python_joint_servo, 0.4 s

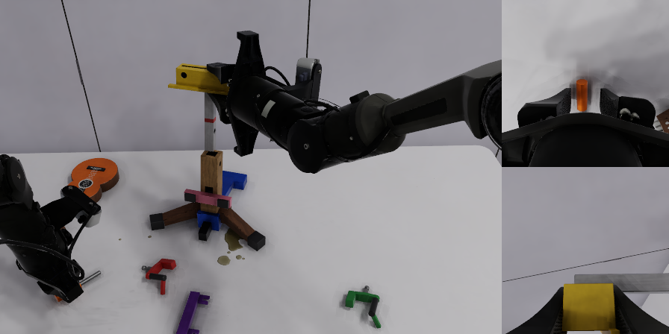R joints 34 106 -63 7 -34 89, 466 -9 258, 85 50 -12, -17 5 -98, 27. L joints -10 110 -51 -17 27 56, 321 222 16, 11 -14 -98, 78 63 0, 32. Camera -181 -3 618, 78 -6 -62, -8 -100 0
right.servo_j([0.595, 1.857, -1.093, 0.128, -0.600, 1.555])
right.gripper.move(0.027)
left.servo_j([-0.176, 1.927, -0.893, -0.289, 0.468, 0.986])
left.gripper.move(0.032)

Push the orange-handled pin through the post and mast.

right.gripper.move(0.000)
left.servo_j([-0.171, 1.928, -0.891, -0.307, 0.478, 0.999])
left.gripper.move(0.000)
